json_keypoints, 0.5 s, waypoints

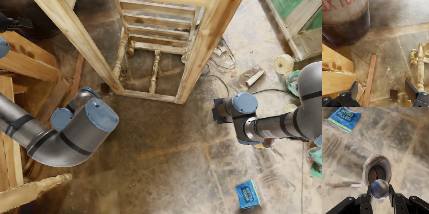R -183 -738 191, -26 33 -91, 77 63 1, 35. L 378 522 605, 48 -1 -88, 0 -100 2, 88. Camera -151 -25 1229, 20 -1 -98, -10 -100 -1
{"right": {"points": [-151.5, -778.1, 299.9, -204.4, -755.5, 191.1, -162.1, -720.9, 191.5]}, "left": {"points": [321.4, 523.6, 710.2, 378.6, 468.1, 605.6, 378.3, 575.6, 603.7]}}

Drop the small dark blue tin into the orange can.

{"right": {"points": [-182.6, -756.5, 310.0, -218.5, -719.2, 201.2, -201.8, -708.2, 201.4]}, "left": {"points": [321.4, 523.6, 710.2, 378.6, 468.1, 605.6, 378.3, 575.7, 603.7]}}
